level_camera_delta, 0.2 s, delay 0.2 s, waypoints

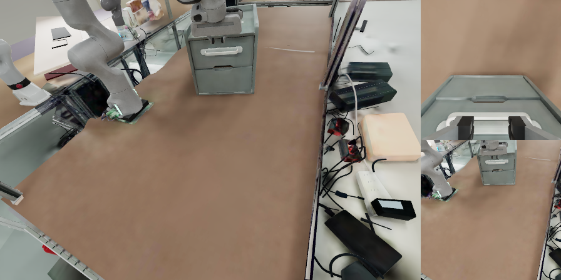R -6 302 832, 2 94 33, -99 -2 12, 30. Camera 645, -9 75 66, 99 12 0

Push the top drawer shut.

R495494499501501498499
